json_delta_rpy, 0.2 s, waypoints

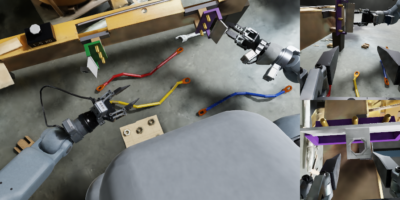R 410 -394 280, 81 58 0, 0 0 100, 48. L 293 16 309, 24 -97 -7, -97 -25 6, 55. Camera 101 23 1206, 16 -6 -98, -35 -94 0

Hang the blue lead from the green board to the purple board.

{"right": {"position": {"x": -8.4, "y": -7.0, "z": 1.8}, "rotation": {"roll": 0.0, "pitch": -0.3, "yaw": 0.0}, "grip": 0.48}, "left": {"position": {"x": 0.2, "y": 0.0, "z": 0.2}, "rotation": {"roll": 0.1, "pitch": 0.0, "yaw": 0.0}}}
